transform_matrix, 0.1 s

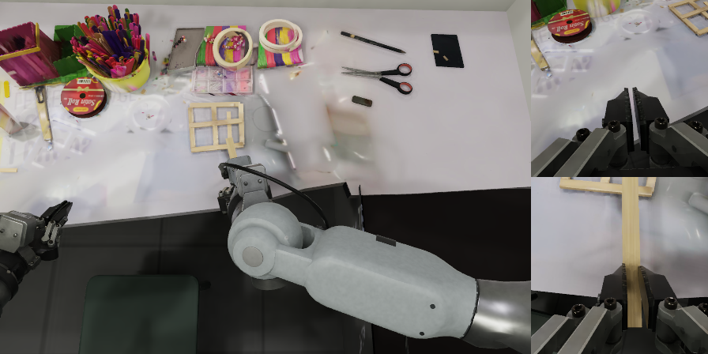R 561 6 65, 49 11 -87, 23 -97 1, 14. L 505 311 121, 76 -20 -62, -26 -97 0, 3. Camera 322 -13 854, 31 -4 -95, -1 -100 4
right matrix: 0.843 0.227 0.487 0.561 0.201 -0.974 0.107 0.006 0.498 0.007 -0.867 0.065; gripper: 0.014
left matrix: 0.595 -0.260 0.760 0.505 -0.161 -0.966 -0.204 0.311 0.787 -0.001 -0.617 0.121; gripper: 0.003

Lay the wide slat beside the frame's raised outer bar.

right matrix: 0.859 0.161 0.486 0.553 0.144 -0.987 0.074 0.036 0.492 0.006 -0.871 0.055; gripper: 0.000
left matrix: 0.594 -0.260 0.761 0.505 -0.161 -0.965 -0.205 0.311 0.788 -0.001 -0.616 0.121
